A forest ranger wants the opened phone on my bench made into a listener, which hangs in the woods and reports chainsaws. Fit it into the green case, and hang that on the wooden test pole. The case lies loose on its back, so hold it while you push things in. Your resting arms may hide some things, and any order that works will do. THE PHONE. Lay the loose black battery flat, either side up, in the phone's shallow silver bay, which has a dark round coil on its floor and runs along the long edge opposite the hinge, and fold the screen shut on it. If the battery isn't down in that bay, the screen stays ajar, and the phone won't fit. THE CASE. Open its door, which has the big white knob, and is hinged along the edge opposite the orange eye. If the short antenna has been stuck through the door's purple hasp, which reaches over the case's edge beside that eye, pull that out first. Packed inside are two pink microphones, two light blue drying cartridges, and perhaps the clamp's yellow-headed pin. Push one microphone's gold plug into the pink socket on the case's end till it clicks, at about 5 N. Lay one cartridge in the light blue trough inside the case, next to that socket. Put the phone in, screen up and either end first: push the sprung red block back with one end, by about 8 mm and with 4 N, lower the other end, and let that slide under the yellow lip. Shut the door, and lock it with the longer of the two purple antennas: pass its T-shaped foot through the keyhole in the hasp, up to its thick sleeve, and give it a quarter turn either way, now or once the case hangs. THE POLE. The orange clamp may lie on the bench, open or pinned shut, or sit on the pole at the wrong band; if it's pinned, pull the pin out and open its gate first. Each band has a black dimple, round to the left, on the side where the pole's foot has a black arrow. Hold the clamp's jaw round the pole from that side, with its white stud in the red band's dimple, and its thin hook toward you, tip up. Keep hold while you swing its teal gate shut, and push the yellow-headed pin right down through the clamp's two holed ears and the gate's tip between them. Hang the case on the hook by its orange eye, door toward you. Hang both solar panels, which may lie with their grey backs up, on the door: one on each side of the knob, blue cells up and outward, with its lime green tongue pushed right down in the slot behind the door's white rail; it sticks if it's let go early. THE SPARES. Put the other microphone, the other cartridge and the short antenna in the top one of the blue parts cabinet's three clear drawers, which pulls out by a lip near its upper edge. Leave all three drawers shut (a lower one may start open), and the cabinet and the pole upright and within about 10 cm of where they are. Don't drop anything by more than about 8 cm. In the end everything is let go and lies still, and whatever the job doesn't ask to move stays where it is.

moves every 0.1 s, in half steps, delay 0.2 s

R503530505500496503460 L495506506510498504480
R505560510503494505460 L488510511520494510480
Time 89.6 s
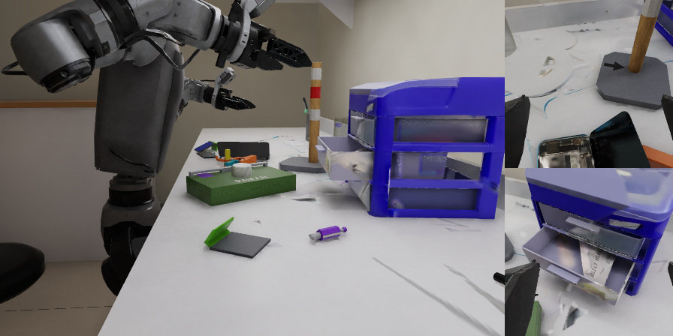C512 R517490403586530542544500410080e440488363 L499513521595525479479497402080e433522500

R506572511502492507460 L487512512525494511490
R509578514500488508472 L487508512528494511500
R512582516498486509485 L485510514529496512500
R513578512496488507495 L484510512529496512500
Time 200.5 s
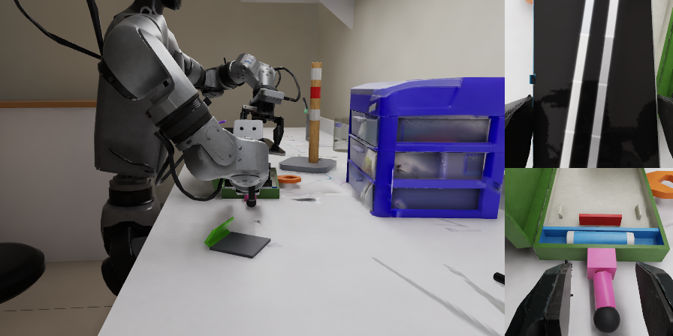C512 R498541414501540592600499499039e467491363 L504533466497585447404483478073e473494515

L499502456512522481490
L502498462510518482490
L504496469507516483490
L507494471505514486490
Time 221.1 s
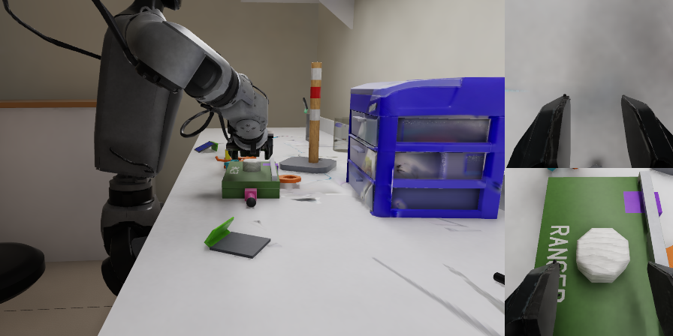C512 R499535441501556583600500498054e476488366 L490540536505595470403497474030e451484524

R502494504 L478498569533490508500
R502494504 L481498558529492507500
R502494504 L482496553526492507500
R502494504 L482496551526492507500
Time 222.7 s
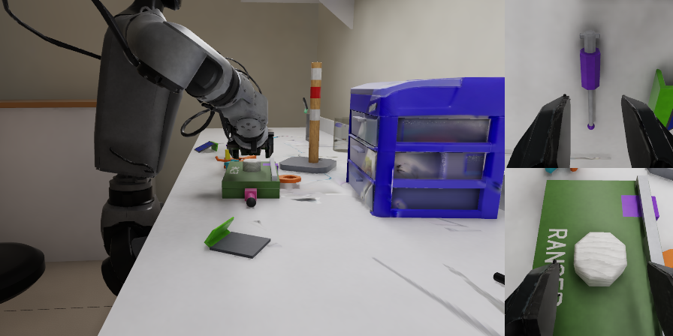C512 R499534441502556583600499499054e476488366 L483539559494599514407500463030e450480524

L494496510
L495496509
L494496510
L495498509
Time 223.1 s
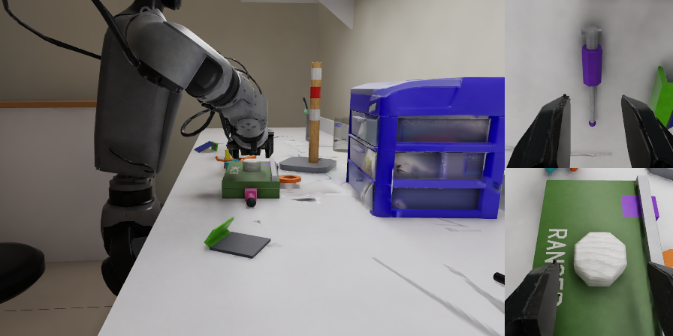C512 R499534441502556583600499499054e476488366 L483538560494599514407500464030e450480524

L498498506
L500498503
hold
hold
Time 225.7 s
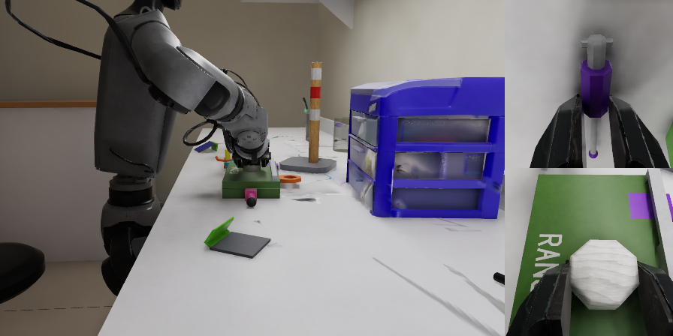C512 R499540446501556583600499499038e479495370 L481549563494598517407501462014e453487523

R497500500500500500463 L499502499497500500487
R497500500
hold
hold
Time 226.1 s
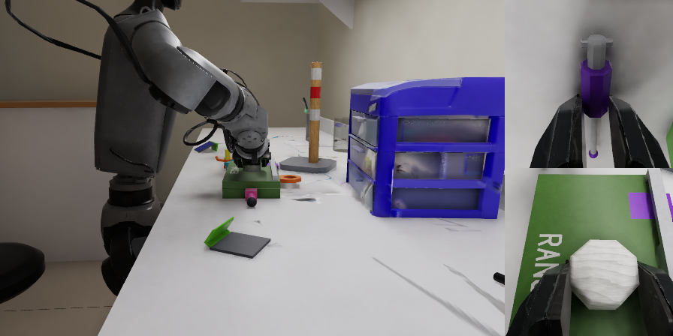C512 R499540446501556583600499499038e479495370 L481549563494598517407501463014e453487523

hold
hold
hold
L501476499
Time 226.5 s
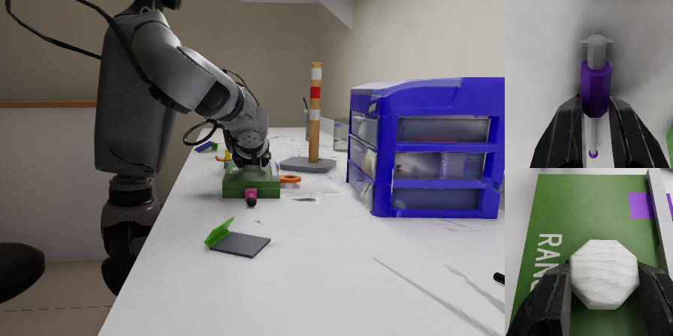C512 R499540446502556583600498499038e479495370 L481549563494598516407501462014e453487524

L501452499
L505454491499516501490
L509466487496530502490
L510478480492540503490
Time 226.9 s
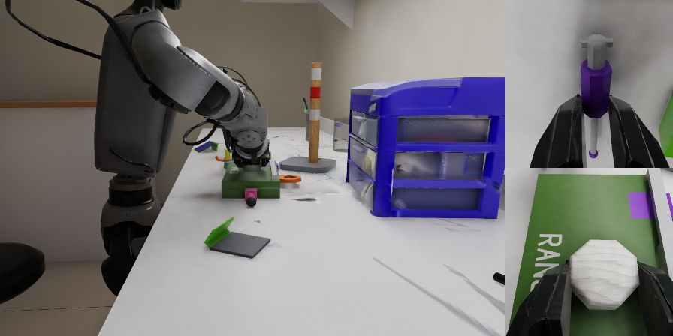C512 R499540446502556583600498499038e479495370 L481545562493599515407499464014e453485524

L510480480492544506490
L506478481495542506490
L506480478493542507490
L508482470493544507490
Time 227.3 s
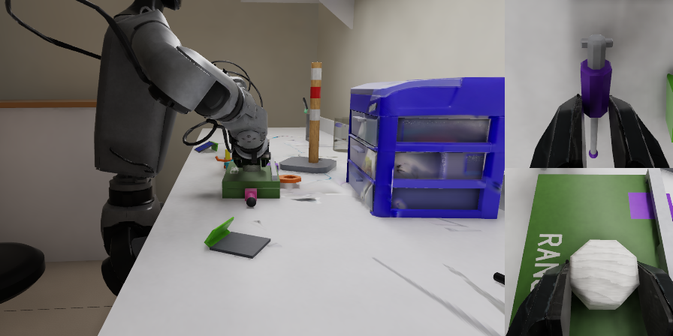C512 R499540446502556583600498499038e479495370 L484543558494599510401496486014e453483524

L511480470495544506490
L511480464495544506490
L516478461493544505490
L517476457493544505490
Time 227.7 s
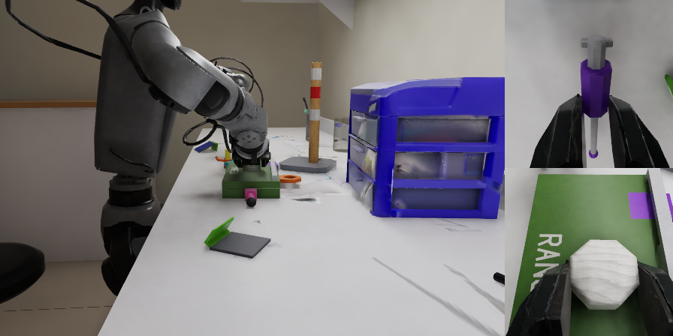C512 R499540446502556583600498499038e479495370 L485541552492599507401491512014e454483524

L520476454493544505490
L524476443495546503490
L528474439493544502490
L530474433492544500490
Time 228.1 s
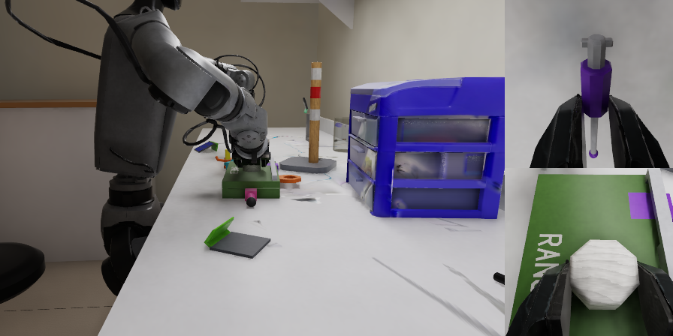C512 R499540446502556583600498499038e479495370 L489538542489599504410488542014e455482524

L533472433492544500490
L534474426492544500490
L535474424493544499490
L524480446496530499490
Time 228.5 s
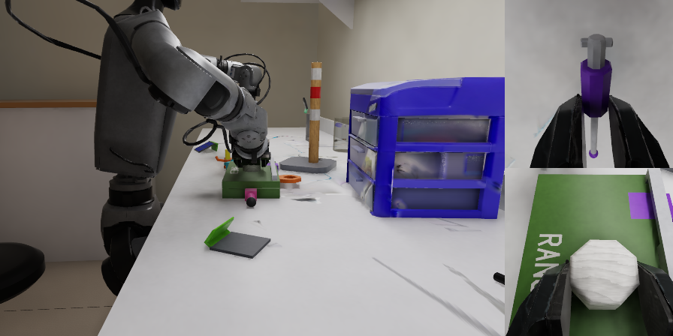C512 R499540446502556583600498499038e479495370 L494534530487599502425489565014e457482523

L524482446496526499490
L528478439494528498490e525486493
L529480440494528498490e526482491
L522484439494528500490
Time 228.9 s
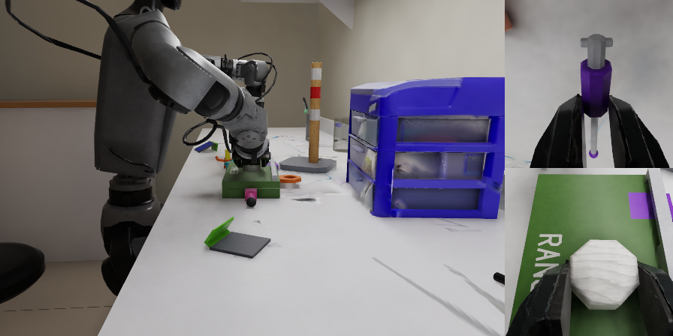C512 R499540446502556583600498499038e479495370 L498532521486599501437490577014e460483522

L522490431495528503490
L527484430496528499490
L530484430497526497490
L529486429496526499490
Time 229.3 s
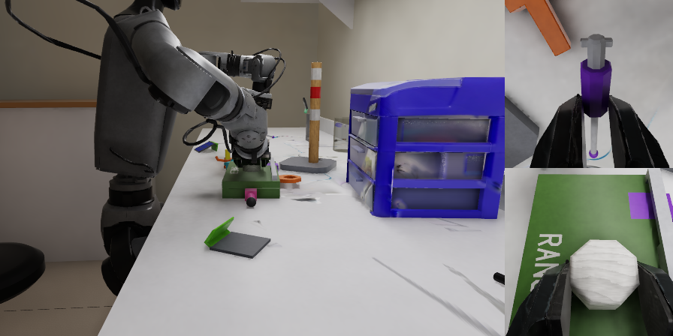C512 R499540446502556583600498499038e479495370 L503529508487599501454493588014e468481519

L534484423494528498490
L523486451497518497490
L524488452497516495490
L529486443497518495490
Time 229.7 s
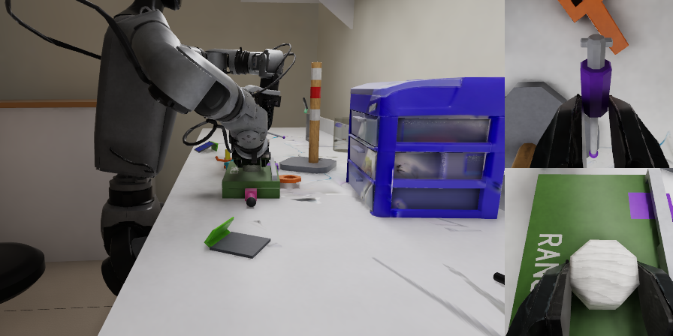C512 R499540446502556583600498499038e479495370 L508528497487599501468495595014e474480516

L540484425495522493490e544480459
L527486452497514495490e529476470
L526492453498512493490
L531496442497516492490
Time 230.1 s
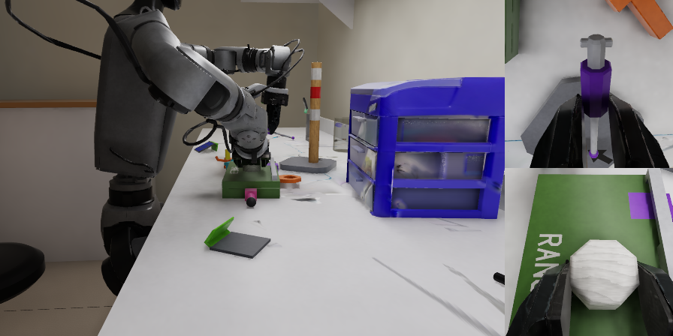C512 R499540446502556583600498499038e479495370 L512527486489599501480497598014e481479510

L542492425497520489490
L533488454498512490490
L536492454498510487490e523480462
L541498445498512485490e524480452
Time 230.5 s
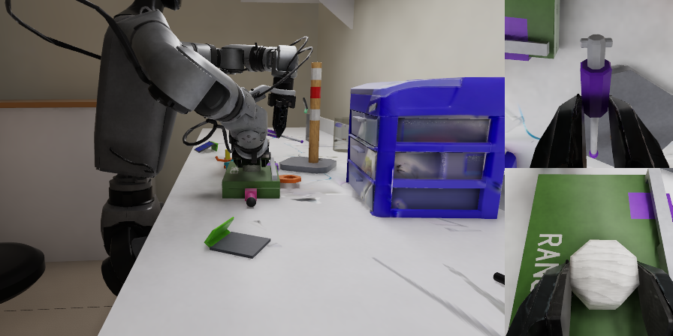C512 R499540446502556583600498499038e479495370 L517528474490600500491499600014e488478502

L546508431499516483490
L532506459499510489490
L534518468500506482490
L538534469499504475490
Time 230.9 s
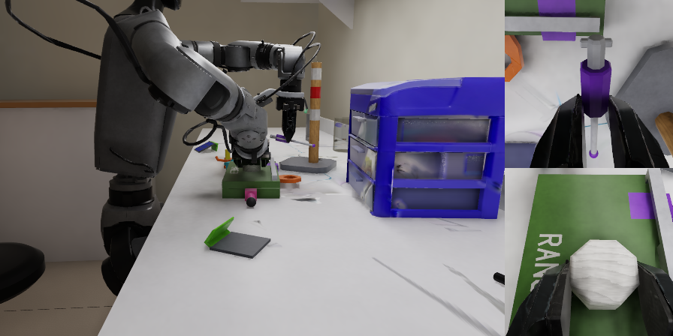C512 R499540446502556583600498499038e479495370 L522530464496600500499500600014e491478494

L540544461498506472490
L531520474499504477490
L522518487499502483490
L514522496498500485490
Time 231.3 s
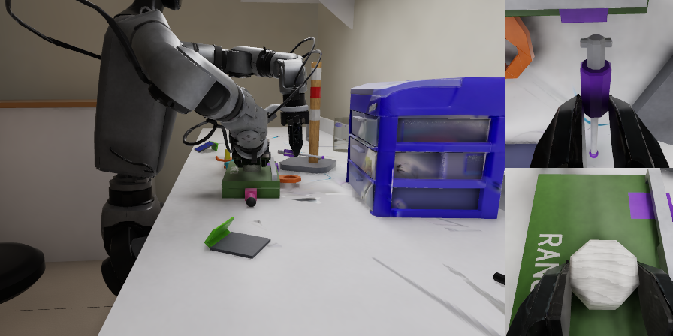C512 R499540446502556583600498499038e479495370 L526538460506600500501499600014e493482491

L513526501498500485490
L513520498499500486490
L511506497499500489490
L508502497500500492490
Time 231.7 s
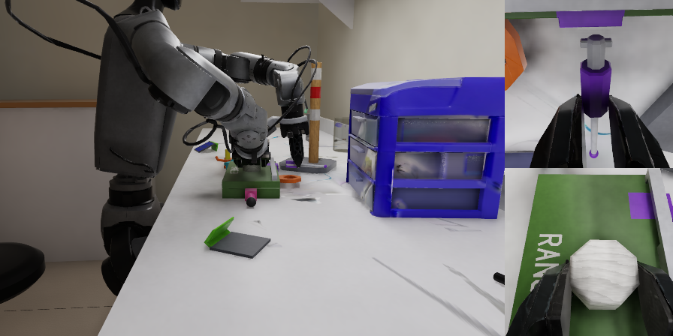C512 R499540446502556583600498499038e479495370 L527544460512599500501500600014e492485492

L505504494498502493490
L505506497
L505506497
L507504495
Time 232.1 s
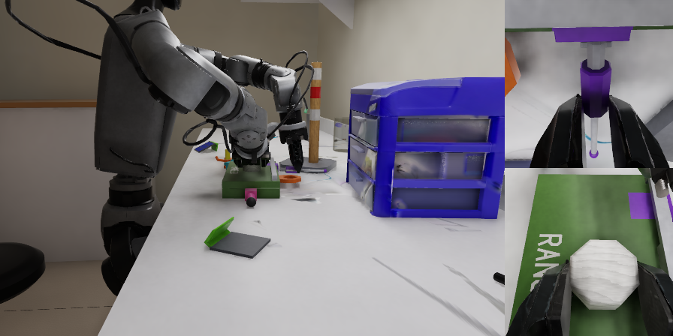C512 R499540446502556583600498499038e479495370 L527547460514599500500499600014e492487492

L507506495
L507500495
L507496495
L508492494
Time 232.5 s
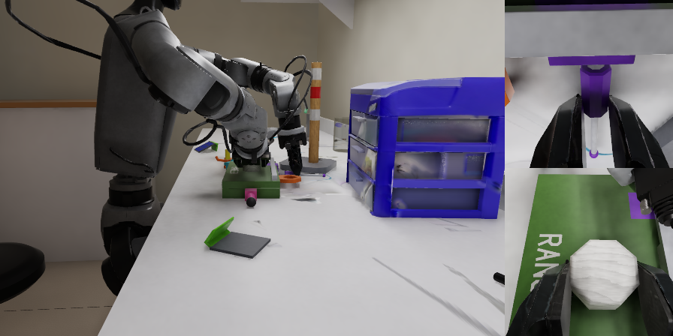C512 R499540446502556583600498499038e479495370 L526549460514599500501500600014e491488493

L507492495
L507492495
L507492495
L507492495
L504492496
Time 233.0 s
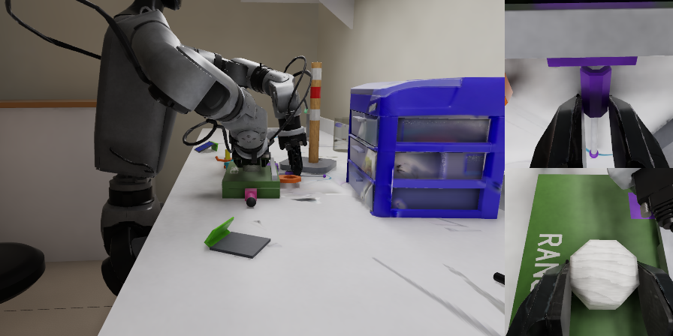C512 R499540446502556583600498499038e479495370 L527549460515599501500499600014e491488492

L504492496
L504494496
L504496501
hold
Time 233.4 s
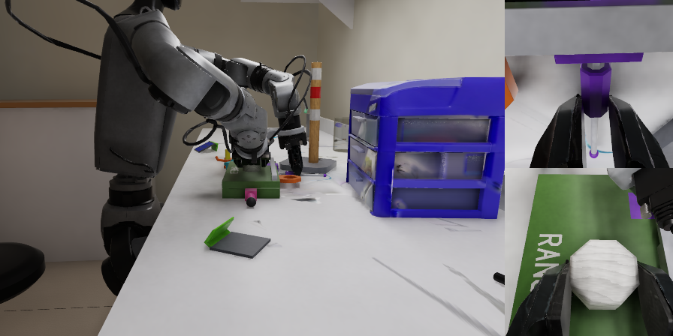C512 R499540446502556583600498499038e479495370 L527549460516599500501500600014e491488492

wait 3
L497502500
L493502499500498500490
L490502499
L486504498
L486504498
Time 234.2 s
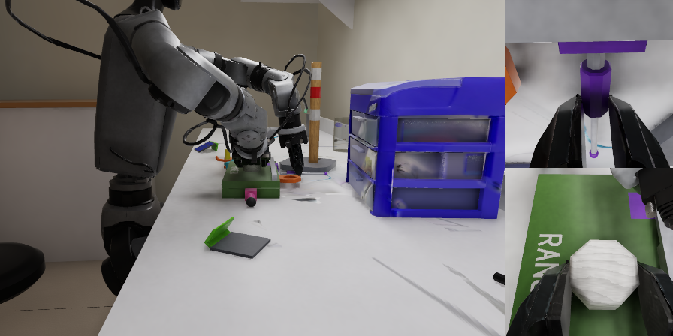C512 R499540446502556583600498499038e479495370 L527548459517599500501500600014e491488493

L487502499
L487504499
L487504499
L484506497
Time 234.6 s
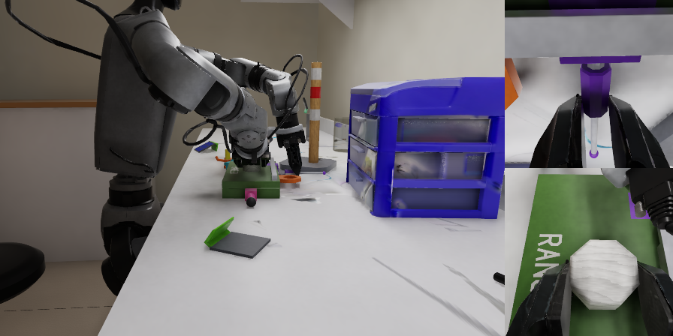C512 R499540446502556583600498499038e479495370 L526548460518598500501500600014e491488494

L481506497
L484506497
L486506495
L488506495
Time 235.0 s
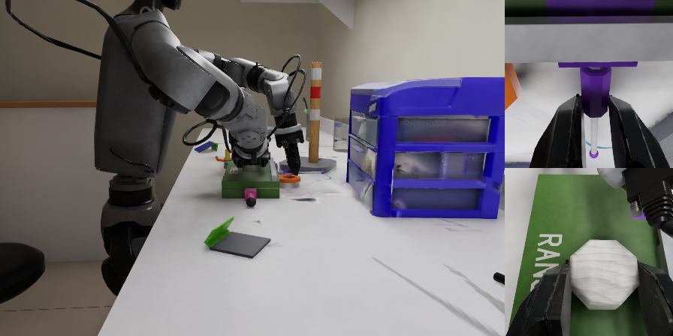C512 R499540446501556583600499500038e479495370 L525548460519598500499500600014e490488495

L488506495
L488506495
L488506495
L488506495
L490504496
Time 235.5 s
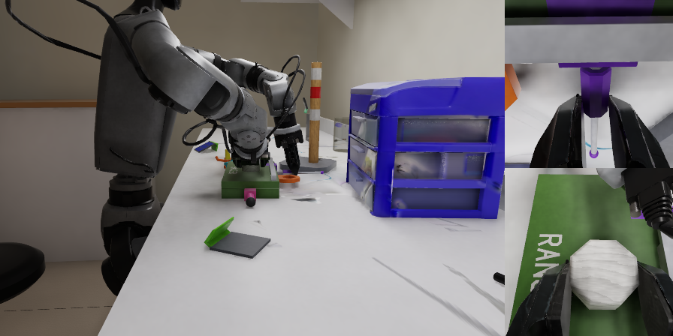C512 R499540446501556583600499500038e479495370 L525548460519598500499500600014e490488495

R504500498 L491504498
R506500500 L493502499
R506500500 L496502499
R506500500 L497502497
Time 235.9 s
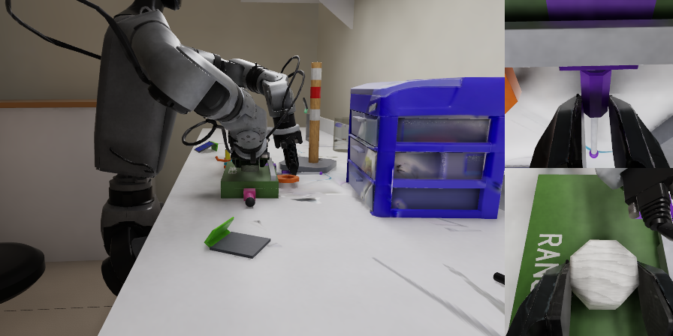C512 R498540446500556583600499501038e479495370 L525548460518598501499500600014e490488495

R506500500
R506500500
R506500500
L501504499
L501504499
L501504499
L507502501
L507500501
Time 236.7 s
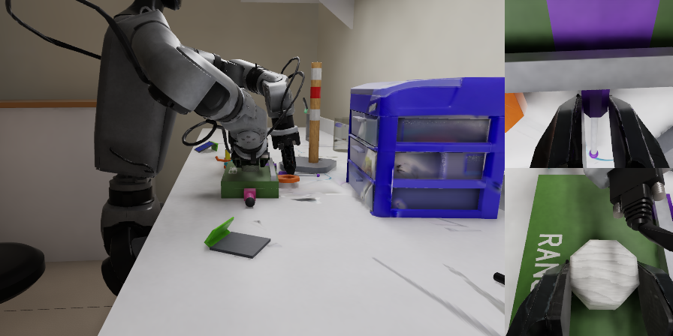C512 R498540447500556583600499500038e479495370 L523549460515599500502500600014e490489495

L503500500
L500500500
hold
L504502498
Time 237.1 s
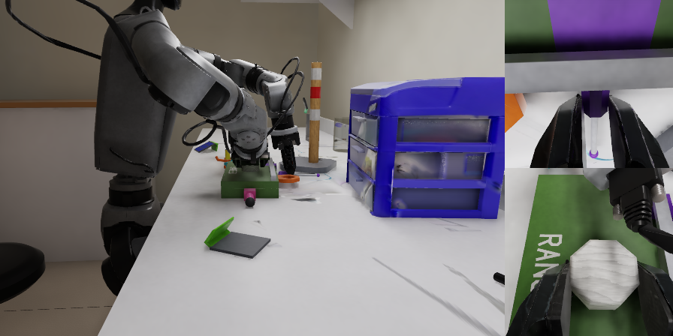C512 R498540447500556583600499500038e479495370 L523549460516599501501499600014e490489495

L506500500
L506500500
L506500500
L507500498
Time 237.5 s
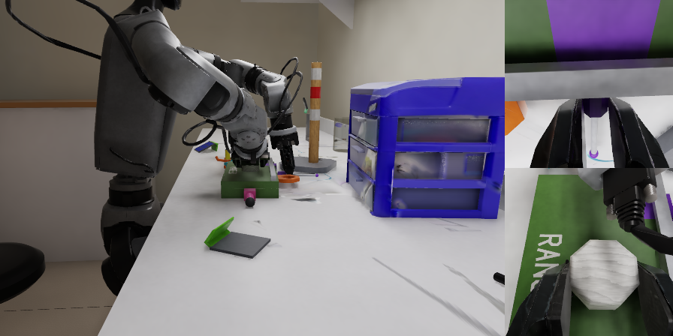C512 R498540447500556583600499500038e479495370 L522549460516599501501499600014e490489496

L506500500
L506500500
L506500500
L506500500
L506500500
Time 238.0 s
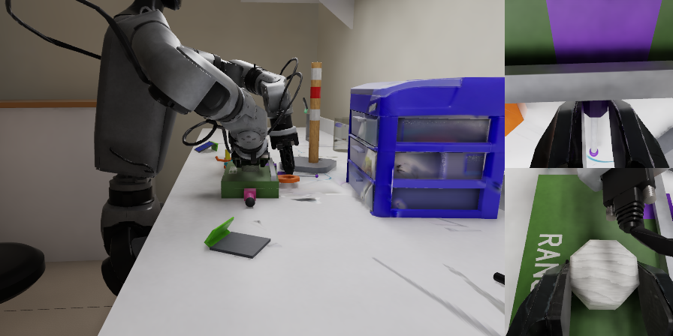C512 R499540447500556583600499500038e479495370 L522549460516599501501499600014e490489496

L504498501
hold
hold
hold
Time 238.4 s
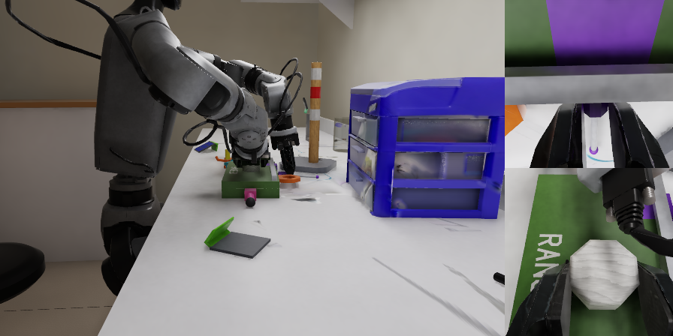C512 R499540446501556583600499500038e479495370 L523549460516599500500500600014e490489496

L497498500
L493498502
L490498499499502501490
L487498499
L490498499
L493498499
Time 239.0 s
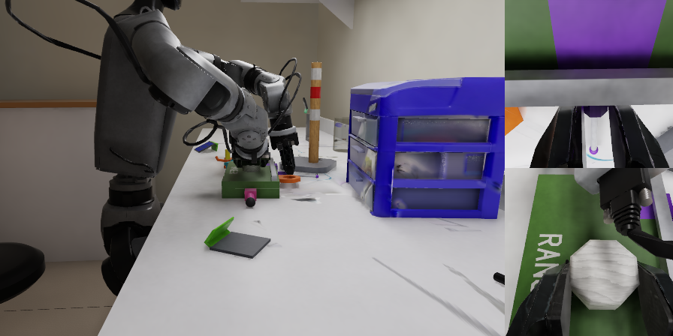C512 R499540446501556583600499500038e479495370 L522549460517599500500500600014e490489496

L493498499
L493498499
L493498499485502502490
L493498499472502502490
L493496496462504501490
